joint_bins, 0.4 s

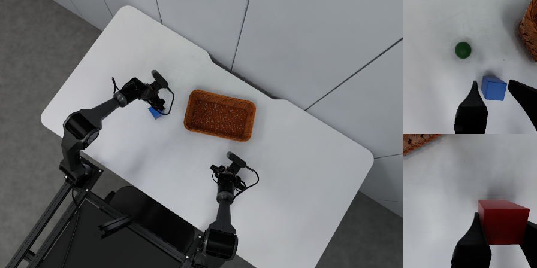R joints 18 103 -50 -11 34 30, 311 -213 61, 17 -2 -99, -5 -100 1, 48. L joints -10 116 -80 -3 43 9, 422 221 93, 19 -6 -98, -26 -97 1, 62. Camera 211 -145 1432, 14 9 -99, 54 -84 0

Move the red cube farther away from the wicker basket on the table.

104 106 156 143 120 55 10 135 147 87 133 148 109 156
